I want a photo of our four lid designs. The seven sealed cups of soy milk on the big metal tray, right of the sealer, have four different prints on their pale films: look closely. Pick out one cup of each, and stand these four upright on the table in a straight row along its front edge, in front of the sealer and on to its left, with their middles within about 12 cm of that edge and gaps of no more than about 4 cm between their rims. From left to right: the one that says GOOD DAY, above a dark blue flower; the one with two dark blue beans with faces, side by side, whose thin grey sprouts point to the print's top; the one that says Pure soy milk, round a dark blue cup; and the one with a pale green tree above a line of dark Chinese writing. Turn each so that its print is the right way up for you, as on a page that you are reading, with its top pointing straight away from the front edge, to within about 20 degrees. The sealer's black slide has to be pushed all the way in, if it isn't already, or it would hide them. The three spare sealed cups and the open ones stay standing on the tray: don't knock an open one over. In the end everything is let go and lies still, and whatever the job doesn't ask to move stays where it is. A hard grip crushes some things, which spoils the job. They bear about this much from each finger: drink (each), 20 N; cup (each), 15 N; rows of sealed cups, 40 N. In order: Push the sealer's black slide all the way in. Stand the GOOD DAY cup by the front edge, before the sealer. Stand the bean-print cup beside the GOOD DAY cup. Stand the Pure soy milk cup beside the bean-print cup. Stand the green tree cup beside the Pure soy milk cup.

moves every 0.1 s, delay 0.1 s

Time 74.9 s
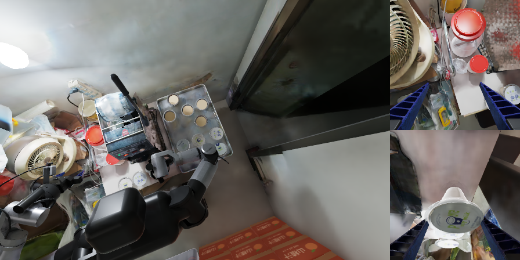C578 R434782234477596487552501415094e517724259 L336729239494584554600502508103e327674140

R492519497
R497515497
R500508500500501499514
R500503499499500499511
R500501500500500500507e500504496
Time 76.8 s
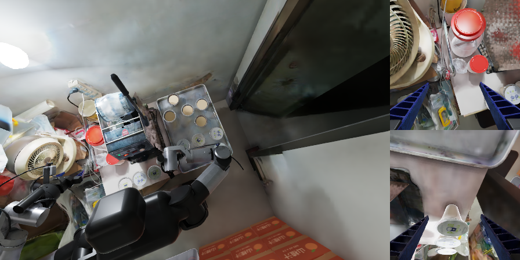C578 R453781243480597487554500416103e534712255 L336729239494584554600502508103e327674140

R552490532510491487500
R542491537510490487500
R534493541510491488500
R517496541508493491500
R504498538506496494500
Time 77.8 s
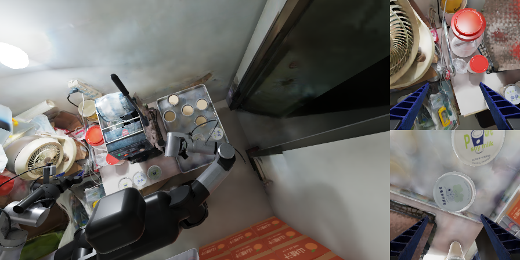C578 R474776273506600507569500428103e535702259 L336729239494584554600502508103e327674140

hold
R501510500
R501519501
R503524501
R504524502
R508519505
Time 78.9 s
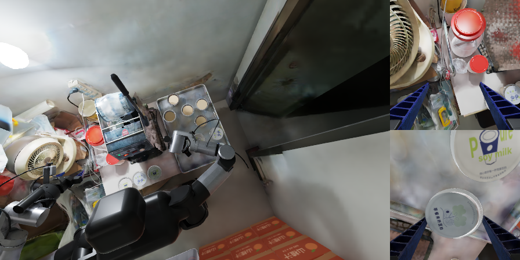C578 R479788277506600506570500428103e537705256 L336729239494584554600502508103e327674140

R502500503500501500495
R501500502500501500495
R501500501500500500493
R500500500500500501493
R500500500500500501493
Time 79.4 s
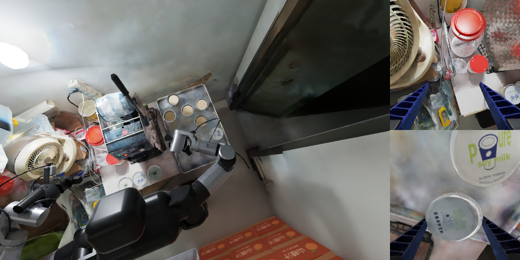C578 R480789278506600506569500428096e538705256 L336729239494584554600502508103e327674140

R501499501500500500493
R500499501500500500493
R500500500500500500495
R500500501500500500495
R500493501500500500506
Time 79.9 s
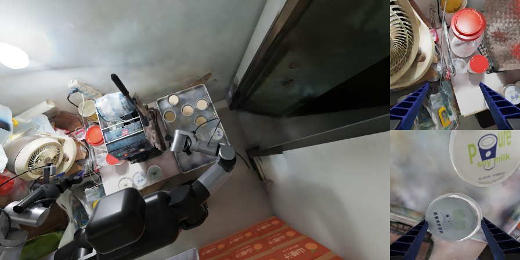C578 R480789278506600506569500428093e538704256 L336729239494584554600502508103e327674140

R500486500
R499475501
R499468501
R499462502
R499460502
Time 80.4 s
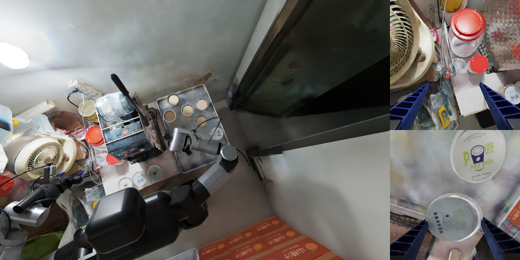C578 R480778278506600505569499428093e539699257 L336729239494584554600502508103e327674140

R499465502
R499472502
R500486501
R500495501
hold
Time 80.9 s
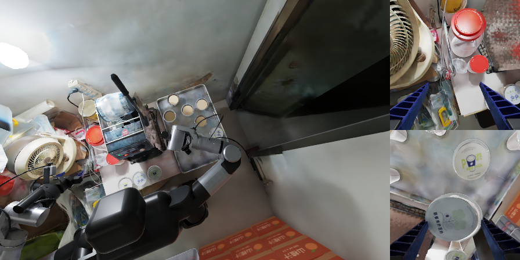C578 R480765278506600506569500428093e539692258 L336729239494584554600502508103e327674140

hold
R500500499500492500500
R499500497500483500500
R499500496500474500500
R500500496500467500500
R500500496501464500500
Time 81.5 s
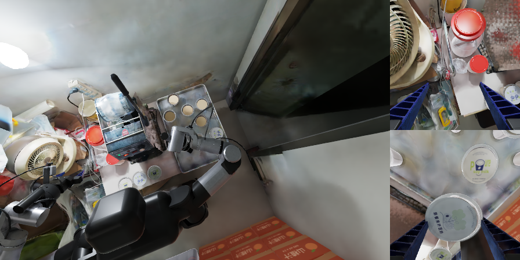C578 R480764278504600508588500453093e540692258 L336729239494584554600502508103e327674140

R500501495500464500500
R500501495500464500500
R500501495500464500500
R500501495500464500500
R500501495499465500500
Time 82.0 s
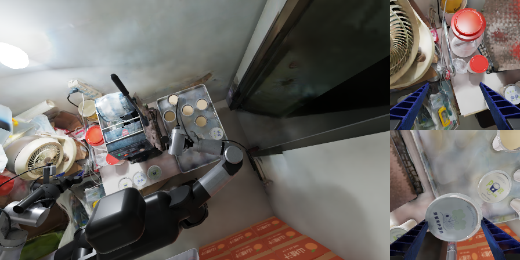C578 R479764276498600509598501520093e541690257 L336729239494584554600502508103e327674140

R500501495499465499500
R500501495500464499500
R499500496500464500500
R500500496500464500500
R500501495500464500500
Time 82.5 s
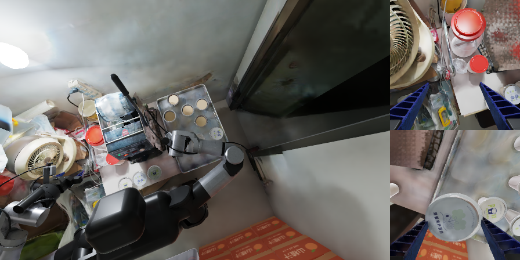C578 R479764274493600506563500577093e542688256 L336729239494584554600502508103e327674140

R500501494499464500500
R500501495499464500500
R500501495500464500500
R500501494500469500500
R500501494500474500500e501505499
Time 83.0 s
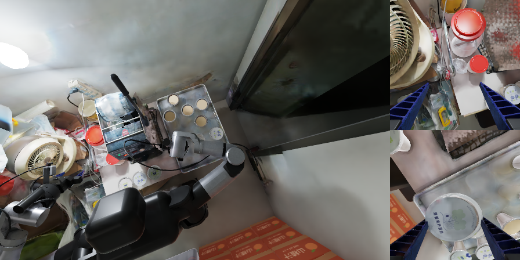C578 R479764272491600500501500600093e542687255 L336729239494584554600502508103e327674140

R494501481500485500500e497510502
R486501468500493500500
R470504459499496500500
R458507458
R457516457
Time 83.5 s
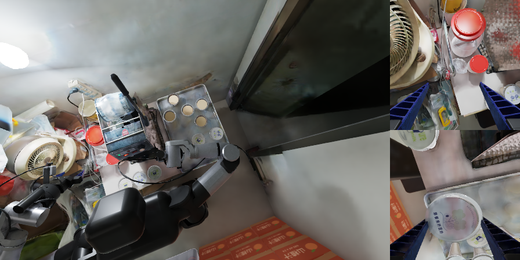C578 R470766258492600498482500598093e537695259 L336729239494584554600502508103e327674140

R462524458e447534521
R475533466e462524511
R484538478
R494537488
R498533493
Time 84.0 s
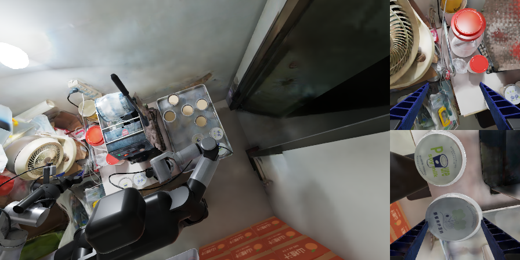C578 R455780243490600499480499598093e518712266 L336729239494584554600502508103e327674140

R501524497e499502500
R501517497e497497503
R501508501501499499514
R501503500500500499512
R500500500500500500508
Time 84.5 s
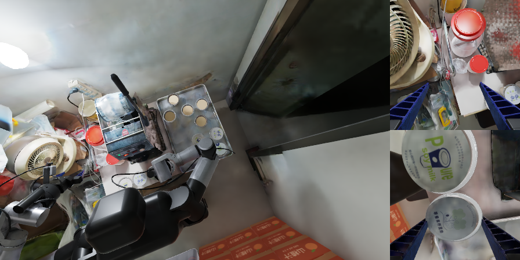C578 R455789242491600498480500598099e517714265 L336729239494584554600502508103e327674140

hold
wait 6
R501489500
R502478501
R509468511
R517463518
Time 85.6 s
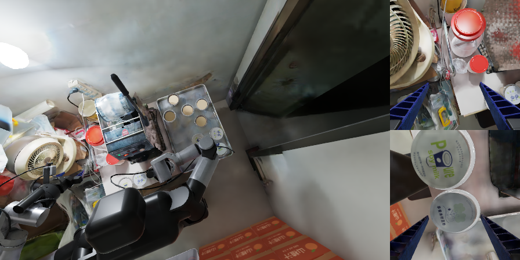C578 R456783242492600497480501598103e519710266 L336729239494584554600502508103e327674140

R526472531e538454495
R532482538e546454484
R535489538
R531492534
R526493528
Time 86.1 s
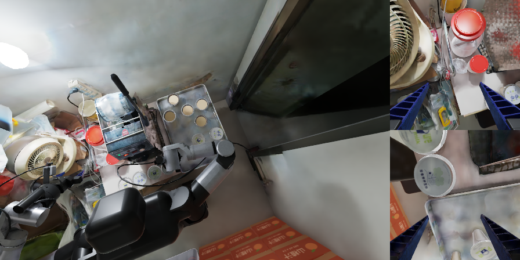C578 R471772258491600498479500598103e536690261 L336729239494584554600502508103e327674140

R522494524
R516496517
R513497514
R507499507
R502500502
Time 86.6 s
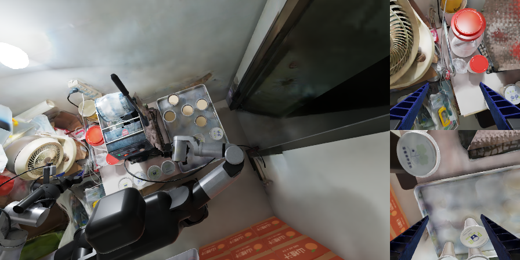C578 R480770268491600498480500598103e543681255 L336729239494584554600502508103e327674140

hold
hold
hold
hold
hold
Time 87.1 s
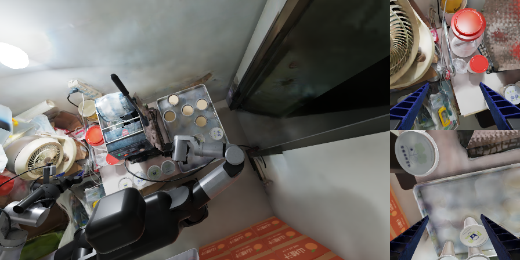C578 R480770268491600498480500598103e543680255 L336729239494584554600502508103e327674140

hold
hold
hold
hold
hold
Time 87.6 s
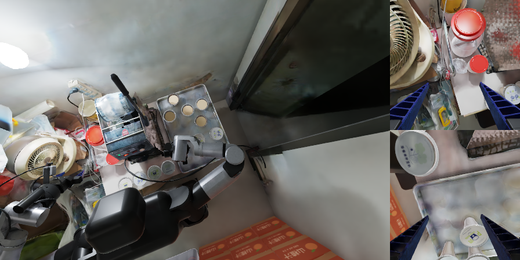C578 R480770268491600498480500598103e543681255 L336729239494584554600502508103e327674140

hold
hold
hold
hold
hold
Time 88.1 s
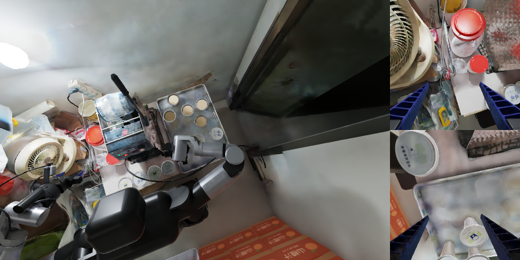C578 R480770268491600498480500598103e543681255 L336729239494584554600502508103e327674140

done
